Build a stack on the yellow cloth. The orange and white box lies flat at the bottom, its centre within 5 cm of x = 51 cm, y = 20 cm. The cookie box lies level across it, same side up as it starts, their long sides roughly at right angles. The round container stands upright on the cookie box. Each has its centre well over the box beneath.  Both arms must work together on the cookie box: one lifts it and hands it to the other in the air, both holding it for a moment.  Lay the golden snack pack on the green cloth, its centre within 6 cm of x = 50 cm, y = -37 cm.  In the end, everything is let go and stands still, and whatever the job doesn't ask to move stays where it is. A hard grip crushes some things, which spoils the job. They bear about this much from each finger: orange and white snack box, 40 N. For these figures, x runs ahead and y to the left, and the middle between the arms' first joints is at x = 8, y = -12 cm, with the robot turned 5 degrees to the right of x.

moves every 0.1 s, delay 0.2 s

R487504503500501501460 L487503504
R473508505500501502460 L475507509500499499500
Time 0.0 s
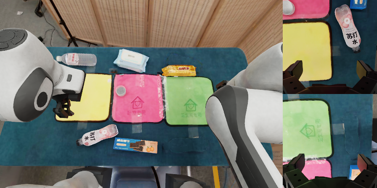C568 R568640290500600501491501400085e556556172 L441644299499600497494497400085e432556184

R460511508501502504460 L463510513500499498500
R453515509500503504460 L454513516
R452518509500503504460 L452515517499500498500
R453520509500503504460 L453516518
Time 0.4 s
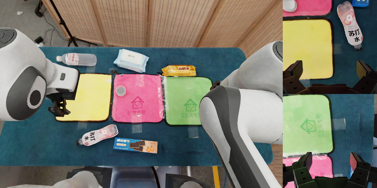C568 R562640292498600502491502400057e556556172 L435645301501600499495499400085e432556185

R453520510500503505460 L454516519499500499500
R453520510499504505467 L454515520
R453520509499504505476 L453515520499500500500
R453520510499504505486 L453515520498500499500
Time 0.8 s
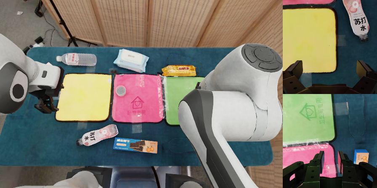C568 R548644294494600503489502401019e557555175 L422648305504600499496500400085e432553190

R453520510499503505495 L452515519
R453519510499503505500 L452516519498500499500
R453519510499504504500 L452516520
R452518511499504504500 L452516520498500500500
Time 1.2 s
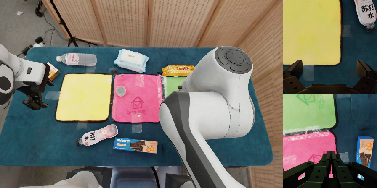C568 R535648296490599504486502401001e558553180 L410651310507600500498500400085e431551198

R451517511499504505499 L452516520498500499500
R451517512499503505499 L453517520
R451517512499503505499 L453517520498500498500
R451517513499503505499 L454517520
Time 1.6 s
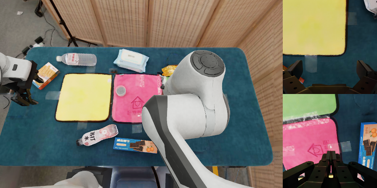C568 R522652298486599505484503401001e557551185 L397654314507600500498500400085e429549208

R450518513499504505499 L455517521499500497500
R450518513499504505499 L455517521499500497500
R450518512498504505499 L454518522499499497500
R450518512498503505499 L454518522
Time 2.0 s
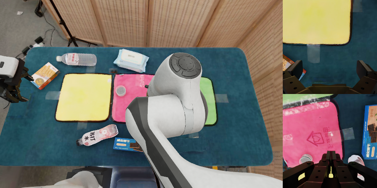C568 R509655301482598507481503402001e556550193 L384657318509600500499500400085e427549219

R449518512498503505499 L453518522499499498500
R449518513498503505499 L453518522499500497500
R449519513498504506499 L453518521
R448519513498504506499 L453518520499500497500
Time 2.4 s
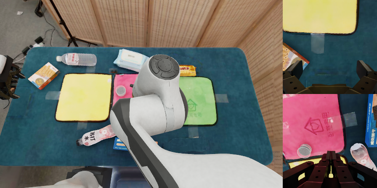C568 R496659304479597508479503402001e553549201 L372660323512599501500501400085e424550230

R448520512499504506499 L454518520498500497500
R448520512499503505499 L455518519498500496500
R461516509498503504499 L467515515497500497500
R465515509498502504499 L469514514498500497500
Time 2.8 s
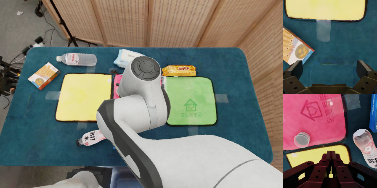C568 R483663306475596509476503403001e551549210 L359664328513599502502502400085e422553242

R469513510499502503499 L473513513498500497500
R470513509499502503499 L474511512498500497500
R475511507499502502499 L480509509498500497500
R483510505 L482509508498501497500
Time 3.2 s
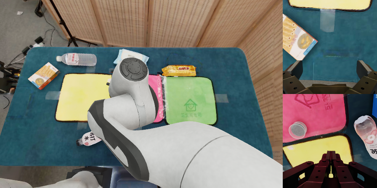C568 R473665308471595509474502403001e548550218 L350667331514599502502501400085e419557251

R490508504 L485509508499501497500
R494506503 L486509508499501497500
R495505502 L487508507499500497500
R496505502 L489508506499500497500
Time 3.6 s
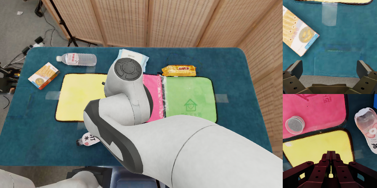C568 R469667309470595509474501404001e547550222 L345668333515599501503501400085e417559256

R496505502 L490508506499500497500
R497504501 L490508506499501497500
R498503501 L491508506499501497500
L494507505499501497500
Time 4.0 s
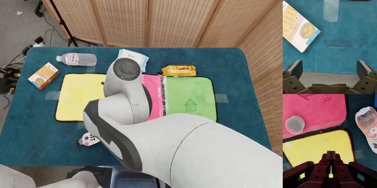C568 R469668310470595509473501404001e547551223 L342669334515599501503501400085e415561258

L496506505500501497500
L499506504500500497500
L500505503500500497500
L500505502499500497500
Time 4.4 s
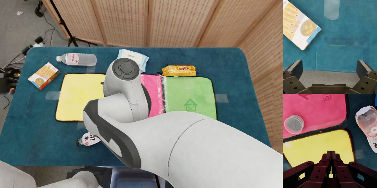C568 R468668310470595509473500404001e547551224 L340669335515599501503501400085e414563260

L500505502499501497500
L499505502
L499504502
L499502501
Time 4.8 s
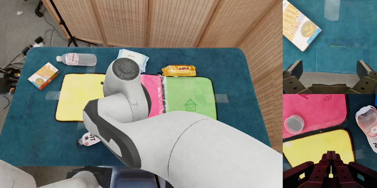C568 R468668310470595509473500404001e547551224 L340670335517599501503500400085e413563261

hold
hold
L501498500
hold
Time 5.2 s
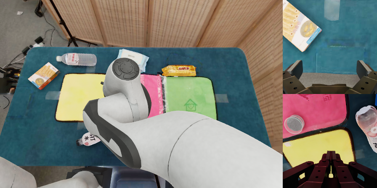C568 R468668310470595509473500404001e547551224 L340671336518598500502500400085e413564262

hold
hold
hold
hold
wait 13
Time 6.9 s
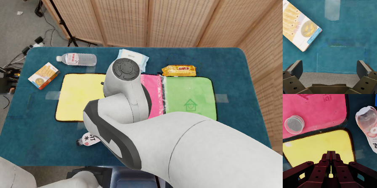C568 R468668310470595509473500404001e547551223 L340671336518598500502500400085e413564262

hold
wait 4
R489503504501502502499 L502506511500505501500
R477507509501504504499 L504513522501510501500
R466511513502505505499 L504519532501514502500
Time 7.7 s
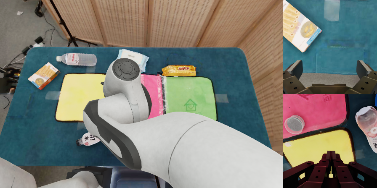C568 R468668310470595509473500404001e546551224 L340671335518598500502500400085e413564262

R458516517502506506499 L501525539500517502500
R453519520502506507499 L496529543500518503500
R451520522501506508499 L493532545500518504500
R450521524501506508499 L491533545500518504500
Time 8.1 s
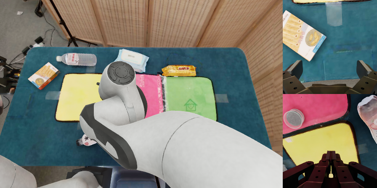C568 R462669311468594513468503405001e545552227 L345673342519598499489501401085e413566264

R451520525501507508499 L490533545500518504500
R451520526501507508499 L490533544500518504500
R451520526501507508499 L489533544500518504500
R451520526502507508499 L489534543500519504500
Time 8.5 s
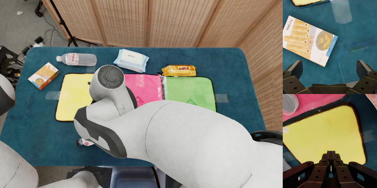C568 R451673315463591517463502407001e541556236 L348680352517598497472501404085e412572272

R452520526502507508499 L489535542500519504500
R454520524502507507499 L488535539500518504500
R458519523502506507499 L488533535500516504500
R463517521502505506499 L487530530500514504500
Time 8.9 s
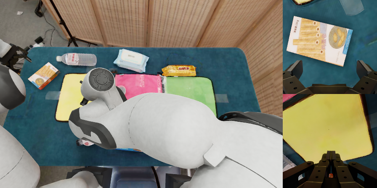C568 R439676320459589521457502410001e535561243 L350688363515599495456502410085e410580279

R473514518501504505499 L486523522499510503500
R477512517501504504499 L486520518499509503500
R480510516501503503499 L486519515499508503500
R481509515501503503499 L488518514499507502500
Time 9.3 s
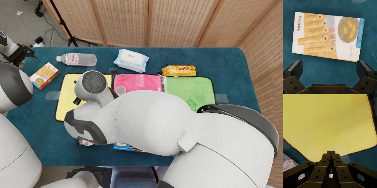C568 R431679323456586524453501412001e529565247 L351694370513599494446502416085e409587283

R481510514501503503499 L489518513499507502500
R482510513501503503499 L490517512499506502500
R482511513501503503499 L490517511499506502500
R483511512501503503499 L490517511499506502500
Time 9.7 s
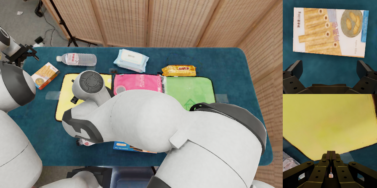C568 R428680324455586525451501413001e527567248 L350697372512599494441502419085e408591285

R484510512501502503499 L490515510499506502500
R487509511501502503499 L490513508499504502500
R490508510 L490511506499503502500
R492507509 L490509505499502502500
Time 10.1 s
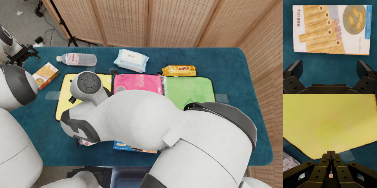C568 R425681325454585526450500413001e525569249 L350699374512599493438502422085e407593286

R492507509 L490509504499502502500
R492507508 L490509504499502502500
R493507507 L491508505
R495506505 L494505505
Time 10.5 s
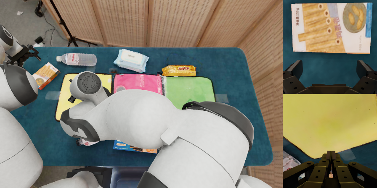C568 R424681326454584527450500414001e524570250 L350700374511599493437501422085e407594287

R497503503 L497501505
L499498503
R500498500 L501496501
R501497499 L501496499
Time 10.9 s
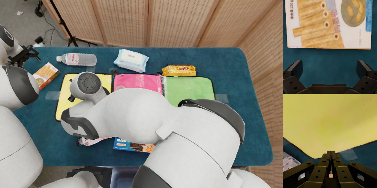C568 R423684328453584528449500414001e523572252 L348702375510599492436500423085e406597288

R501498499 L501498498
R502498498 L501499498
R502499498 L501499498
R502499498 L501499498
